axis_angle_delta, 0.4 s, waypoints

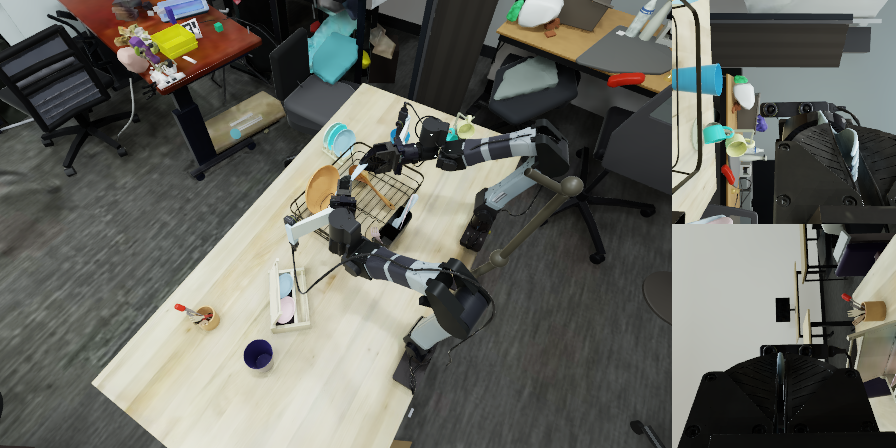R 371 -61 293, 72 69 -1, -1 -1 -100, 4. L 377 31 297, 47 -88 -1, 0 -1 100, 9. Camera 63 583 1060, 29 -46 -84, -85 -53 0

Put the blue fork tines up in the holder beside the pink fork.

right position: -2.2 -2.4 0.1; rotation: -0.03 0.35 -0.94 0.4; gripper: 3.5
left position: 0.1 0.3 -0.1; rotation: 0.52 0.63 0.58 0.1; gripper: 0.0
